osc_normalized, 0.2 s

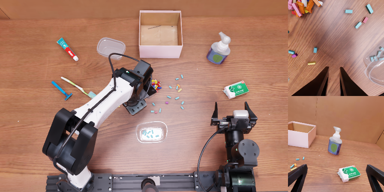R 242 -269 178, 99 -9 -10, -7 -98 21, 91. L 279 73 79, -1 0 -100, -81 -58 1, 17. Camera 24 31 909, 34 0 -94, -2 -100 0

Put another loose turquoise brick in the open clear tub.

[0.000, 0.000, 0.000, 0.000, 0.000, 0.000, -1.00, 0.046, 0.037, -0.045, 0.003, 0.001, -0.068, 0.61]
